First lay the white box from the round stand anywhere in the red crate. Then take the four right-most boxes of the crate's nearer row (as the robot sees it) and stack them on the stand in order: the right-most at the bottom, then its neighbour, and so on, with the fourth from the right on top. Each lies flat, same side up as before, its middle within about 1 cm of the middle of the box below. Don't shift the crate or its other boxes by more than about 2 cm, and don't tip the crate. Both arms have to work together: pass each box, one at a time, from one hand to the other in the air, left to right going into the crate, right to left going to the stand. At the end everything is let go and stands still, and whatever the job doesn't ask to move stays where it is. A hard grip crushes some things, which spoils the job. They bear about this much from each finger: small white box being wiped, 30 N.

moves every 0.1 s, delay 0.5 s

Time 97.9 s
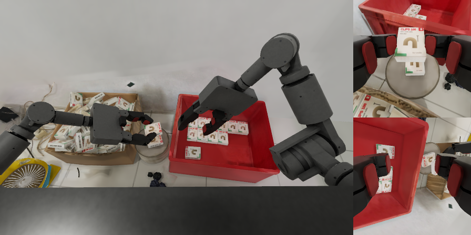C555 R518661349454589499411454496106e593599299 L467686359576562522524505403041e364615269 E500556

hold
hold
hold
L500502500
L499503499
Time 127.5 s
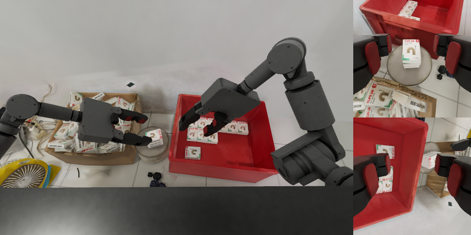C555 R519661348453588501412453497106e594602296 L460674355572567519521504402106e360613269 E500556

R500504500501498500500e500501499
R499509502503494499500e500501499
R499515503504491498500e499500500
R500519504505490497500e499500500
R501523505506488496500e500500500
R502527505507486496500e499499500
R504530506507484495500e499499500
R506533507507482495500e498498501
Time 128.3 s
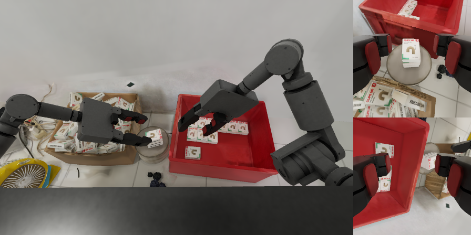C555 R518663348453588501412453491106e594602296 L460674354572567519521504402106e360612269 E500556

R509535508508481494500e498499500
R512537509509480494500e499500500
R515538510509480493500e499500500
R519539510508479493500e498499500
R521538511508479492500e497499500
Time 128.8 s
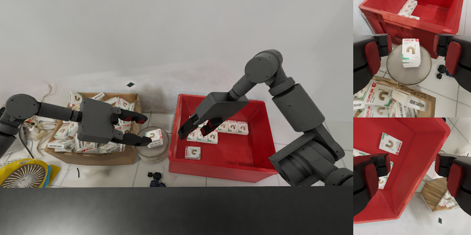C555 R519676351460591500415462463106e594602296 L460674354572567519521504402106e360612269 E500556

R524537511508479492500e498499500
R526535511508479492500e499500500
R528533511507480492500e498500500
R529531511506480492500e497499500
R529528511505481492500e497498501
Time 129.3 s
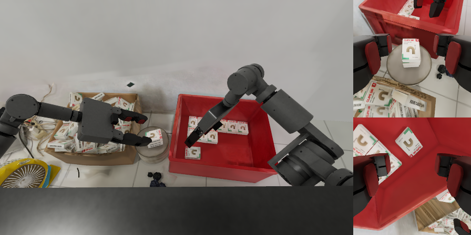C555 R527696356471596501432480430106e592601296 L460674354572567519521504402106e360612269 E500556

R527524510505483493500e497499500
R525520510504485494500e499500499
R523517508503487494500e498499500
R519512507503490495500e498500500
R513508506502493496500e500500500
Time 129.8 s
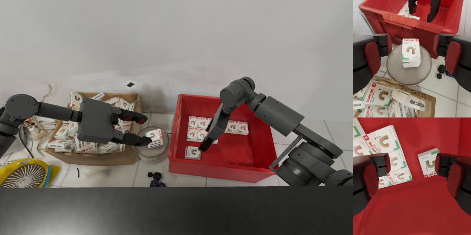C555 R541713362484599505461498408106e592601296 L460674354572567519521504402106e360612269 E500556

R508505503501496498500e499499500
R503502502e500501500
hold
hold
hold
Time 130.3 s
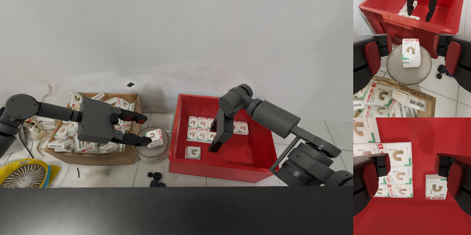C555 R552722366493599508484507401106e591600296 L460674354572567519521504402106e360612269 E500556

hold
R500506500
R500512500
R499514500500499500500
R498510500
R498507500
R498506500
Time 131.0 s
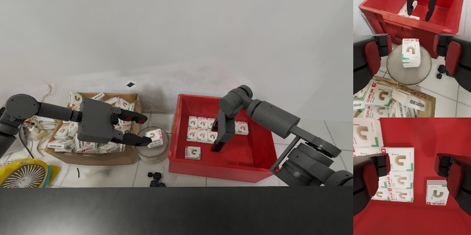C555 R554723367495599509487508401106e590600296 L460674354572567519521504402106e360612269 E500556

R499507500
R499507500
R499504500
hold
R500500493
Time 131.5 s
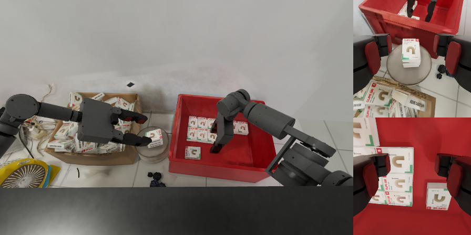C555 R554728367494599509488508401106e587599296 L460674354572567519521504402106e360612269 E500556

R500500487498499500500
R503501484e516505499
R501500485498500500500e519506499
R504502485
R502500487498501500500
